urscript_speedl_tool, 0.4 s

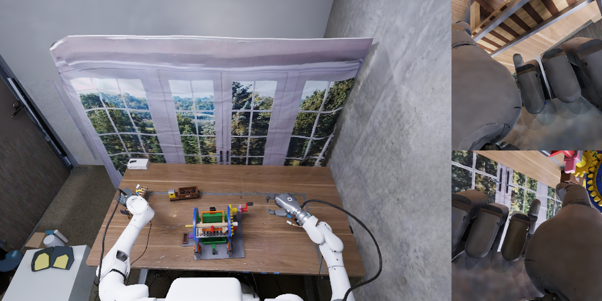R 204 1077 656, -48 81 33, 4 39 -92, 29, tips -72 -142 226, -70 -179 228, -35 -148 128, -15 -150 123, 1 -156 117. L -556 1210 791, 6 98 21, -96 0 28, 68, tips -66 132 222, -66 212 222, -27 155 120, -5 155 118, 13 161 109. Camera 1312, -1 71 70, 100 1 0

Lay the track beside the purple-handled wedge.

speedl(in_tool([0.000, 0.000, 0.000, 0.00, 0.00, 0.00]), a=5) # right
rq_move(174) # right
set_thumb([0.000, 0.000, 0.000]) # right
set_index([0.000, 0.000, 0.000]) # right
set_middle([0.000, 0.000, 0.000]) # right
set_ring([0.000, 0.000, 0.000]) # right
set_little([0.000, 0.000, 0.000]) # right
speedl(in_tool([0.002, 0.000, 0.024, 0.00, 0.00, 0.00]), a=5) # left
rq_move(67) # left
set_thumb([0.000, 0.000, 0.000]) # left
set_index([0.000, 0.000, 0.000]) # left
set_middle([0.000, 0.000, 0.000]) # left
set_ring([0.000, 0.000, 0.000]) # left
set_little([0.000, 0.000, 0.000]) # left
